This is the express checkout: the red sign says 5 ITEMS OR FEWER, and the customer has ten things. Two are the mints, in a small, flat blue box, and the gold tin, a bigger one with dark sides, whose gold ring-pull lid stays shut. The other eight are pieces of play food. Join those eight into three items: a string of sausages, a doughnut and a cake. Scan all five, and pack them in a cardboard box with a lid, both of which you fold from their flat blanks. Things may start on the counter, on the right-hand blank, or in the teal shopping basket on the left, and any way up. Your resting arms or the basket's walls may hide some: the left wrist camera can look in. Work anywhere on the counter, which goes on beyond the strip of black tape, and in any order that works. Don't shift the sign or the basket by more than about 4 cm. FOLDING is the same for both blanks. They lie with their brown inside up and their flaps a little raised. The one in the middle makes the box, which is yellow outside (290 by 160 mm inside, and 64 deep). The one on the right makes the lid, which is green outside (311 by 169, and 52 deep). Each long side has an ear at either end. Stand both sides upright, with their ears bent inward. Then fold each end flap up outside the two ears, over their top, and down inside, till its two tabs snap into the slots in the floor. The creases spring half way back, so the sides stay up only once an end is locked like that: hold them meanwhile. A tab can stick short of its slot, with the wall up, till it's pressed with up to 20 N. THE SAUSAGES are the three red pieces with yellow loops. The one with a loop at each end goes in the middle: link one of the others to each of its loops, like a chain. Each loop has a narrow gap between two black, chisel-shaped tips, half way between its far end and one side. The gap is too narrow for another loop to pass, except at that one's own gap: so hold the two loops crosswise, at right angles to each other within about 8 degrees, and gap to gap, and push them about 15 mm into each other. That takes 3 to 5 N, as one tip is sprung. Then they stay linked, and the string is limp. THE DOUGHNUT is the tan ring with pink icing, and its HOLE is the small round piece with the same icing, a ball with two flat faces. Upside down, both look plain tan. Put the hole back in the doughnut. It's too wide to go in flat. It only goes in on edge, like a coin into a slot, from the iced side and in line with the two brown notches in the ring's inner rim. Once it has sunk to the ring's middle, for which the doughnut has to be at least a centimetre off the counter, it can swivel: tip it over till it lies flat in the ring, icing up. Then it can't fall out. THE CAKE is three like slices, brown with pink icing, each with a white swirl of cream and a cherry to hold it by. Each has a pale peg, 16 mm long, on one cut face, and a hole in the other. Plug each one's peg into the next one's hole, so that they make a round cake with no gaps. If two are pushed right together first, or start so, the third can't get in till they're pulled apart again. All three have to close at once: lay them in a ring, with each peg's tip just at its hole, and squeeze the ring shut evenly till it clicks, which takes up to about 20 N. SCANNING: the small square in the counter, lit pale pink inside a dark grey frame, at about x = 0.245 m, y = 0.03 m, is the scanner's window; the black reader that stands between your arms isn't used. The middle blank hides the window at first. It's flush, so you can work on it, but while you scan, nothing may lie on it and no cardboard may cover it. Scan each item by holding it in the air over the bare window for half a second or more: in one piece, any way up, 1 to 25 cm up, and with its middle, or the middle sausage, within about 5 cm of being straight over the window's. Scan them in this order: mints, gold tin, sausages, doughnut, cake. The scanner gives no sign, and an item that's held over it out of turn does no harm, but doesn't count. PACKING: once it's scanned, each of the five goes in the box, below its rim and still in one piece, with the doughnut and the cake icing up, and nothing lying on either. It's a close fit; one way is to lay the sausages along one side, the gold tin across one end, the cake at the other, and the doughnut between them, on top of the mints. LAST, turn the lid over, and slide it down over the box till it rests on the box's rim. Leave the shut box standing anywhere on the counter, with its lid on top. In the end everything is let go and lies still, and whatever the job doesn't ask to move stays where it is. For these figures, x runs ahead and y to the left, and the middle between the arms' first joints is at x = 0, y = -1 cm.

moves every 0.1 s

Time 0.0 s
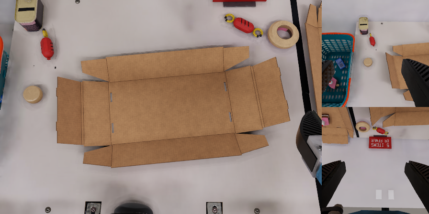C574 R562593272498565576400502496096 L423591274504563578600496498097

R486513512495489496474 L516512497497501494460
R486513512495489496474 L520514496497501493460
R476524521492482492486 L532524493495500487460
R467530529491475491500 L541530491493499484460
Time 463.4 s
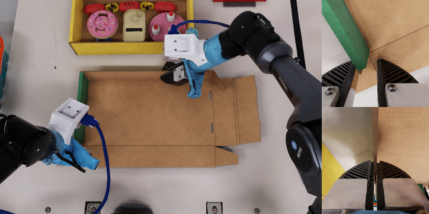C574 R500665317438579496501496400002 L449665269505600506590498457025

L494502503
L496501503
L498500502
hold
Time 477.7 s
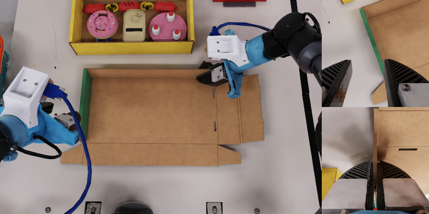C574 R523668317440580496501495400002 L448641287517588545594500465045

R500488500 L499501498
R499488500
R499488500
R500488500
R500488500
R500488500
R499488500
R499488500
R499490500
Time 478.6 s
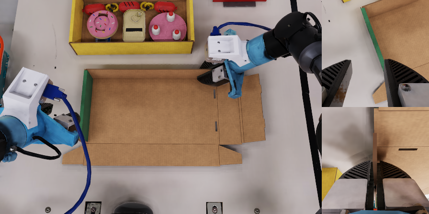C574 R524668317440580496501496400002 L447641286516588544594500465045

R498490500
R498490501
R498490500
R498490500
R497490501
R497490501
R497490501
R497490500
R497490501
R498491501
R497491501
R497491501
R497491502
R497491502 L503500501501501499500
R497491501 L510500502501502497500
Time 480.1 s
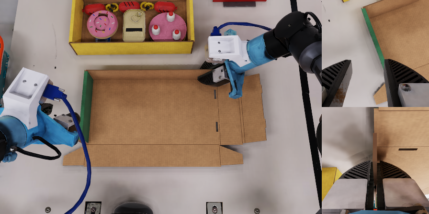C574 R524668317441580495501495400002 L447641286516588544594500465045

R497491501 L521500505503503493500
R497491502 L535499509505503488500
R497491501 L546499512506504483500
R497491501 L552498514506503480500
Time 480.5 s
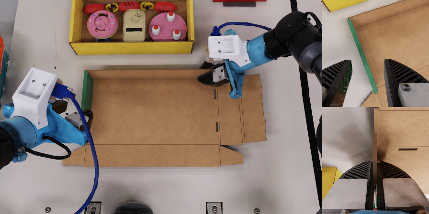C574 R524668317441580496501496400002 L457640288529583548592489463045

R497491502 L553497517507501479500
R497492501 L551495519508498478500
R497492501 L545494522509494479500
R497492502 L536494525509490480500
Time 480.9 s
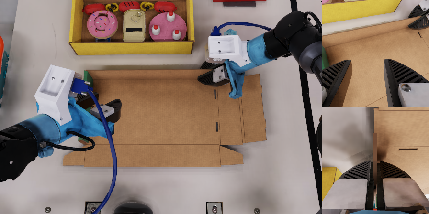C574 R524668317441580496501496400002 L471639293544572554589473463045

R497492502 L525496527509486482500
R497491501 L512500528509482486500
R497491501 L499504528508479490500
R497492501 L486509526507476494500
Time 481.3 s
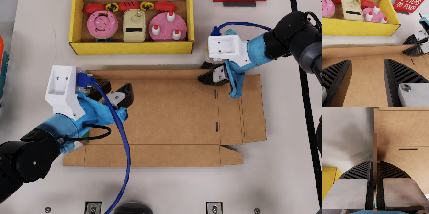C574 R524668317441580496501496400002 L477639302544557570588459478045

R497492502 L475514523506474499500
R497492502 L466519518504474503500
R497492502 L460521512503475506500
R497492501 L458521506502477508500
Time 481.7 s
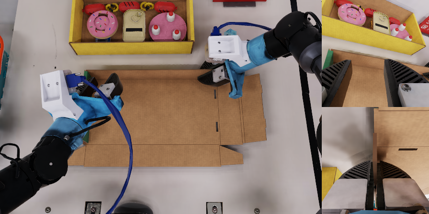C574 R524668317441580495502495400002 L467644307522553582592460502045

R497492502 L459519501501479509500
R497492502 L463517499500482510500
R498492502 L470514497500486509500
R498493502 L479510497499491507500
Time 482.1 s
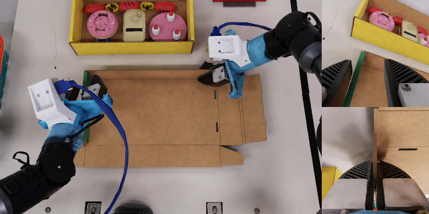C574 R524668317441580495502495400002 L456648307502554584592467519045

R498493502 L488507498499495505500
R498493502 L495505499500498504500
R498493502 L498504500500499503500
R498493502 L498504500
